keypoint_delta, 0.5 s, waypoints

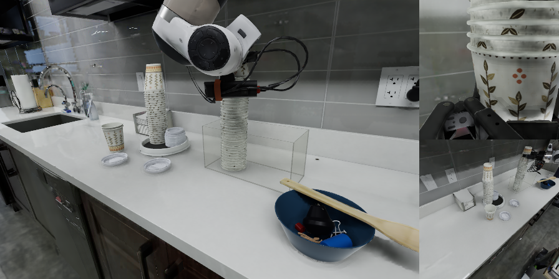R 80 -2 717, 24 5 97, -97 0 24, 72. Camera 358, -2 34 94, 100 5 0

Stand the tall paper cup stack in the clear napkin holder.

R496499498474500507528499494
